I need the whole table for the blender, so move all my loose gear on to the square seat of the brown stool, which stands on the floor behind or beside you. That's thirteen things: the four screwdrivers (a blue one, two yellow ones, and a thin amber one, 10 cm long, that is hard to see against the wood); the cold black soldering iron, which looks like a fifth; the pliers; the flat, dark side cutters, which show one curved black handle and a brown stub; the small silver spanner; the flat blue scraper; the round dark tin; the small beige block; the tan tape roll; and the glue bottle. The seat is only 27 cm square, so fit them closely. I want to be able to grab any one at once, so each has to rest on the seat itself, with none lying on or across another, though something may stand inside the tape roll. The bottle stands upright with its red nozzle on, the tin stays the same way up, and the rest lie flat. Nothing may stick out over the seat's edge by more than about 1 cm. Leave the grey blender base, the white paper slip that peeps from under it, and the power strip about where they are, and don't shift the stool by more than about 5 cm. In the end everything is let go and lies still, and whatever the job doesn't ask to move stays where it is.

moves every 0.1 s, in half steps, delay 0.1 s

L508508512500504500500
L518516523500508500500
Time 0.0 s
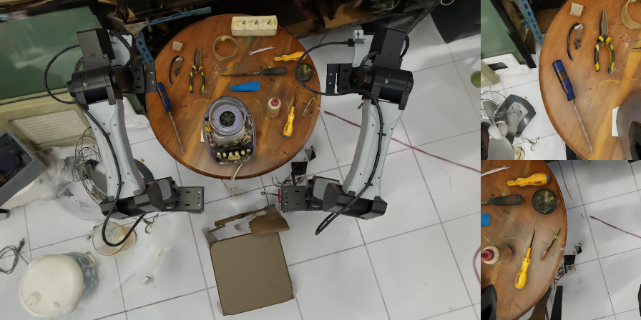C580 R568702341498588547600502502098 L433701343500588548600500499098

L543536544502518500460
L565554560502526500460
L591568574506538499460
L607570587511546498470
L618572593515560496480
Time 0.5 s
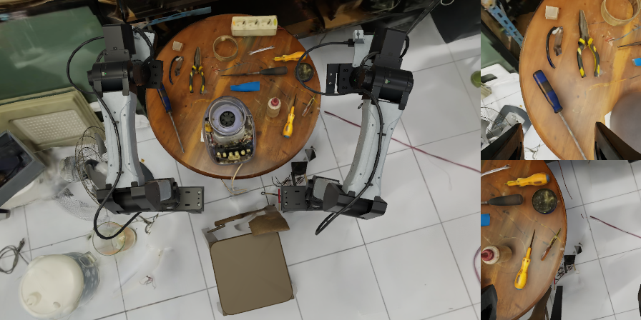C580 R568702341498588547600502502098 L444711351508588547599500483043

L626570596517572495494
L628570596518582491500
L632570597518592489500
L634570595518592489500
L636568594518590487500
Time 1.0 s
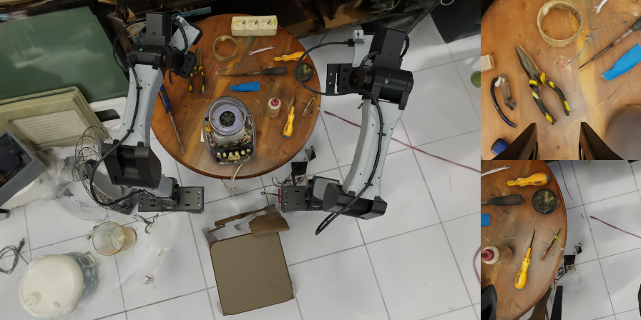C580 R568702341498588547600502502098 L466729368531586540581497442030

L640554594521582485500
L641550592521572483500
L640552586517562483500
L641558578513552484500
L634560569509544483500
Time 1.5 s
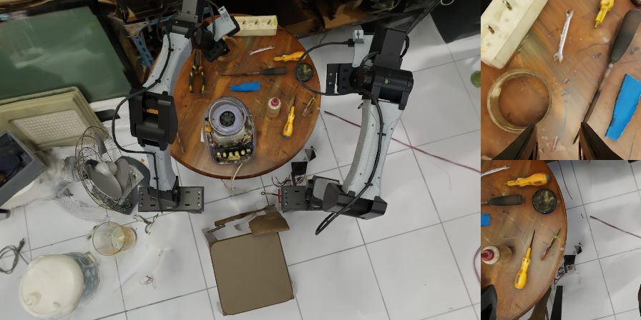C580 R568702341498588547600502502098 L491745387552581527548498413030

L630562560507536485500
L610556545504528487500
L594552532502522488500
L566540515500516490500
L545532508499512492500
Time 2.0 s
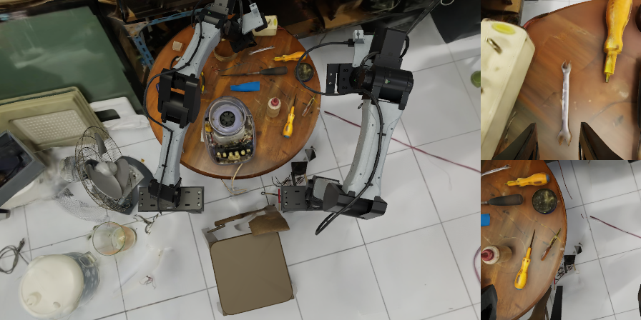C580 R568702341498588547600502502098 L513758400560577520532500405030

L526518500499510494500
L518508499499508494500
L515504496499508494500
L513504492499506494500
L513506492499506496500
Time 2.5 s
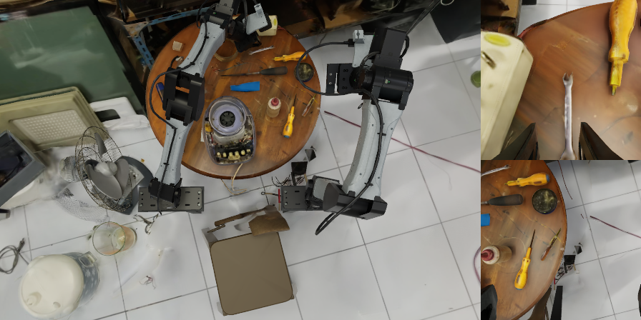C580 R568702341498588547600502502098 L516761401562576520530500405030

L513506492497506495500
L510508489496506497500
L508508491496504497500
L505506493
L503504494
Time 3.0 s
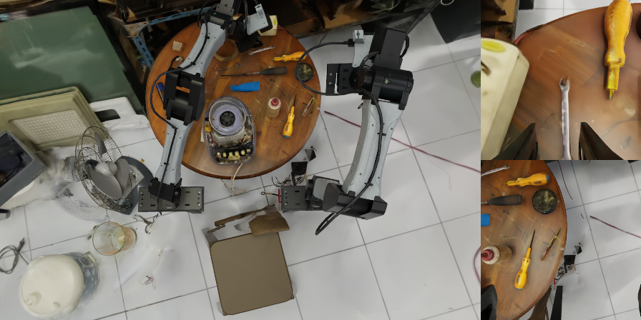C580 R568702341498588547600502502098 L517761401564575518528499404030

L501504496
L498504498
L498504500
L498504500
L498504500
hold
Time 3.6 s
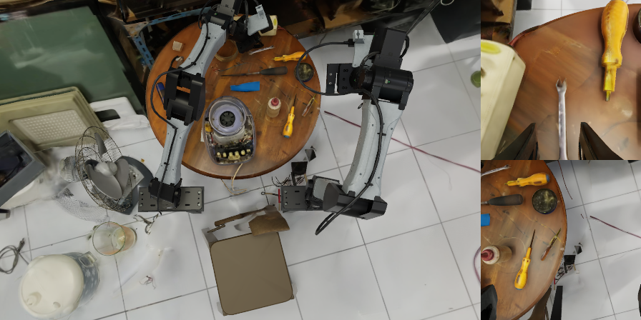C580 R568702341498588547600502502098 L517761400564575517527499404030

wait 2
L500510502
L500522500
L502538500500502500500
L504550499
L506542501
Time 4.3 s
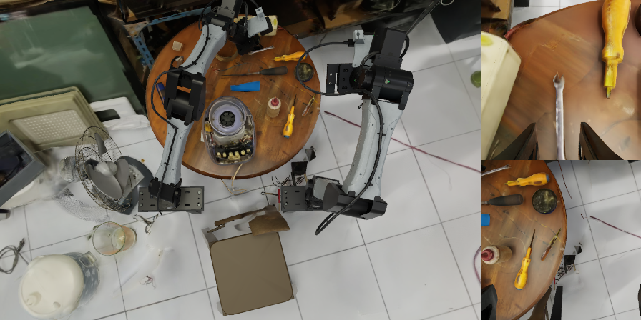C580 R568702341498588547600502502098 L517765400564575516527498404030

L506540501
L506530503
L506524503
L504522503
L504522501
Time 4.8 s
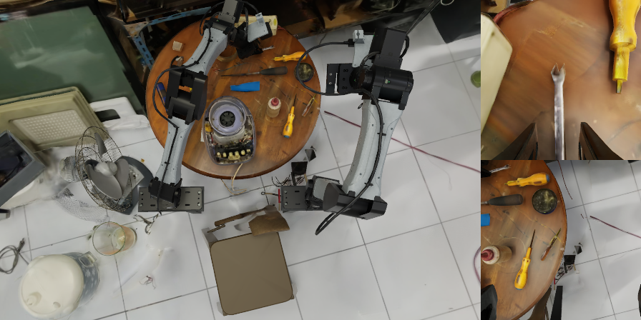C580 R568702341498588547600502502098 L517771399564575516527497404030

L504520501
L504520501
L504520501
L504520501
L502518498
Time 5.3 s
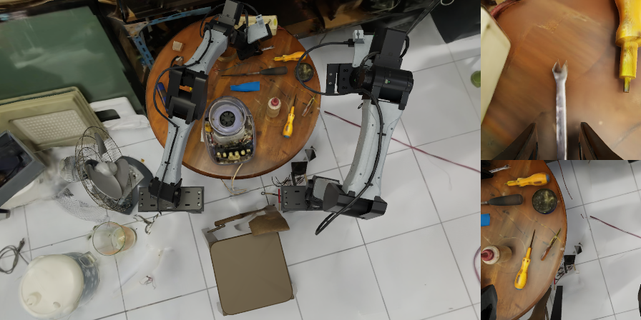C580 R568702341498588547600502502098 L518773400564575516527498404030

L502516498
L503514496
L501514496
L501514496
L501514494
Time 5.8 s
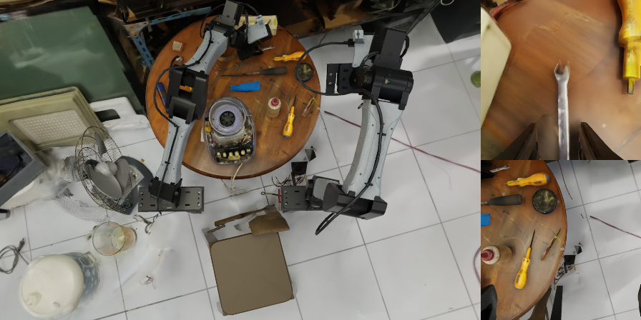C580 R568702341498588547600502502098 L518774400565575517527499404030

L501514494
L499514494
L497514493
L495512491
L495512491
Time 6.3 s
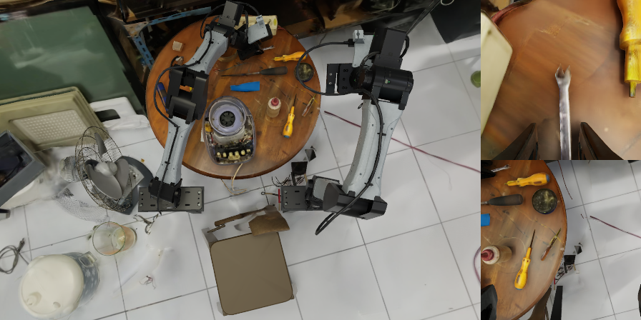C580 R568702341498588547600502502098 L519774401566573518526500403030

L495512491495500505500
L495512491495500505470
L495512491495500505470
L495510493497498504487
L495510493497498504487
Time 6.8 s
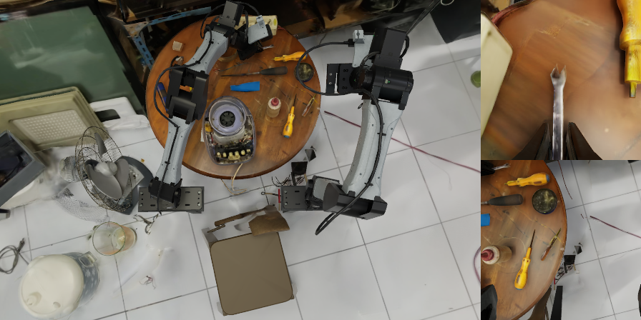C580 R568702341498588547600502502098 L519774401566573518526500403014

L495510493497500504487
L495504495
L497498495
L497486495
L497474495
L496446497502500502490
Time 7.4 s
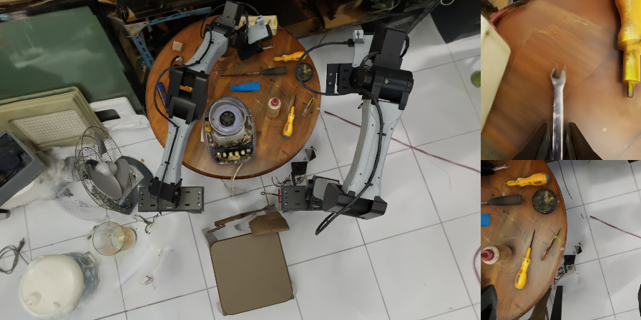C580 R568702341498588547600502502098 L519774400565574517526499403014

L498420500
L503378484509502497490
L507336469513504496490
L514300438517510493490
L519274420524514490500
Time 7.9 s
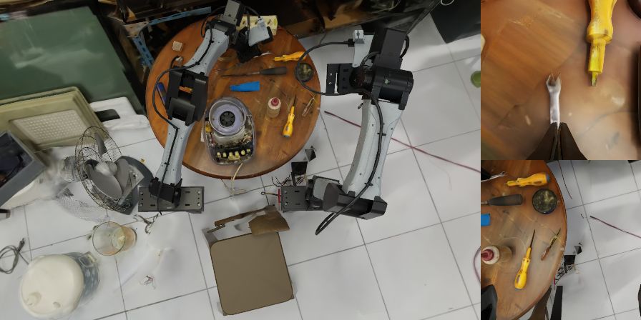C580 R568702341498588547600502502098 L518768393562578510525493403001

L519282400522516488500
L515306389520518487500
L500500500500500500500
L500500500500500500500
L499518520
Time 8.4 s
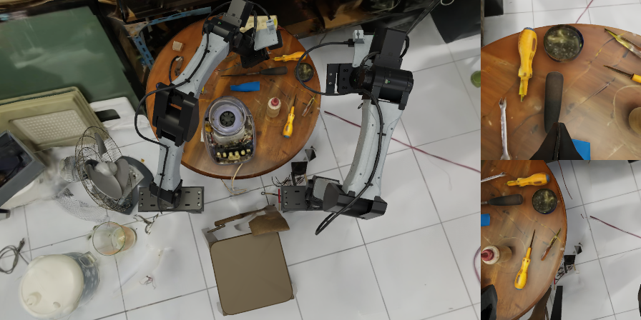C580 R568702341498588547600502502098 L522745376563577507516496401000

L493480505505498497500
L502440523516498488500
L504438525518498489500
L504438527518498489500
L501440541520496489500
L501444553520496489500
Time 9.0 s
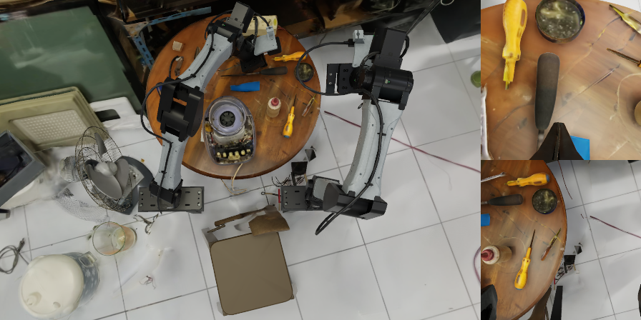C580 R568702341498588547600502502098 L520753374559580502517490402000

L498454587524492492525
L492474610521488495525
L486510617516484501529
L480542606508482503513
L482552572501484504507
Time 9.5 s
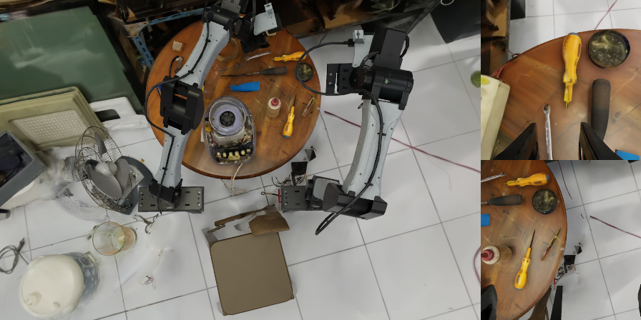C580 R568702341498588547600502502098 L521745392563576517522504402033

L487542551501488504500
L493522529502492502500
L498508522502494498500
L497504516502494498500
L497504516
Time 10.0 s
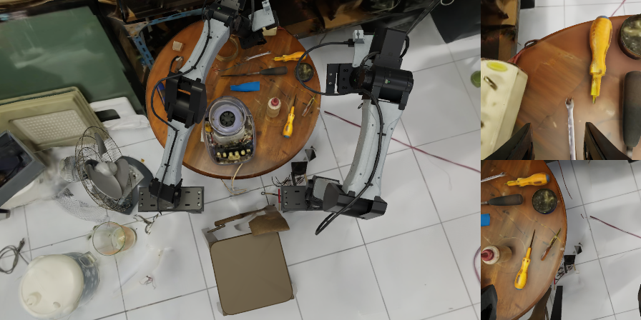C580 R568702341498588547600502502098 L519751398560578520526505403037

L497504516
L498504514
L498504514
L498506510
L497508508
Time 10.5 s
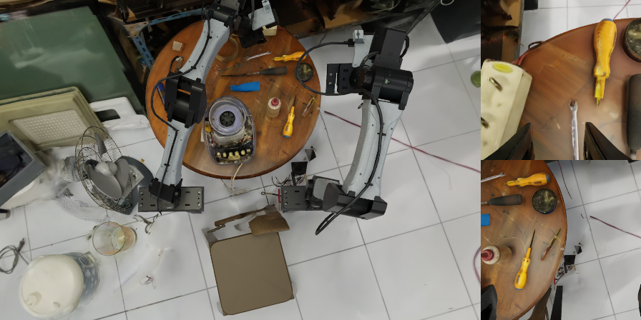C580 R568702341498588547600502502098 L519750399560577521527506404037

L499508504
L500508500
L500504498
hold
hold
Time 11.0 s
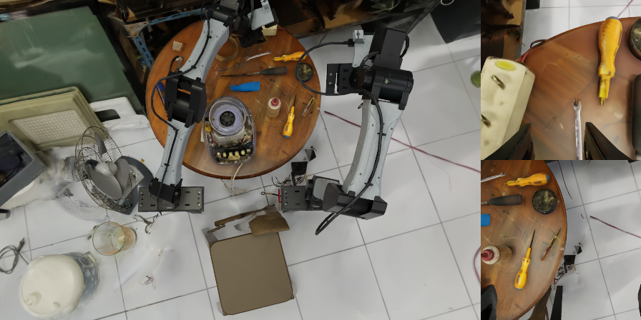C580 R568702341498588547600502502098 L519751400560577522528505404037

hold
L501514496
L499528494498502502500
L499548484493502503500
L499552480493502505500
L500558478493502505500
L501546482495502503500
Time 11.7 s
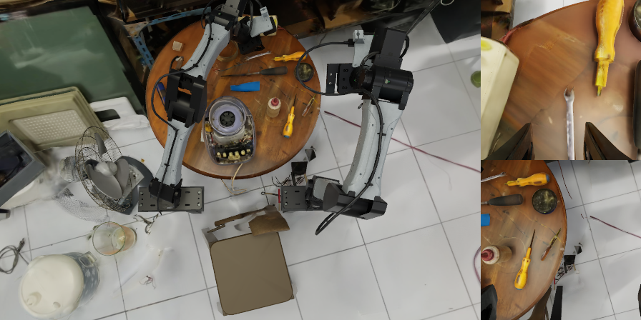C580 R568702341498588547600502502098 L517762397558580517528500404037

L504534488498502502500
L505518495
L507518497
L507522495
L507520495
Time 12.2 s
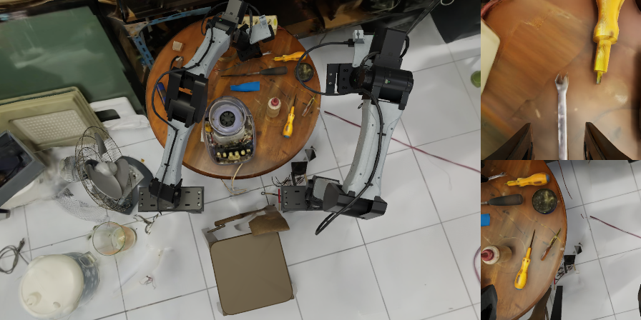C580 R568702341498588547600502502098 L516769395556581515528498404037

L507520495
L507518497
L507518495
L507518495
L507520495
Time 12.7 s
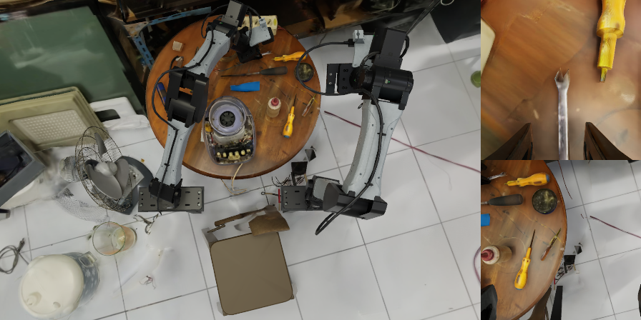C580 R568702341498588547600502502098 L517771395557581516528499404037

L505520493
L505520493
L505516493
L505512493
L505510493
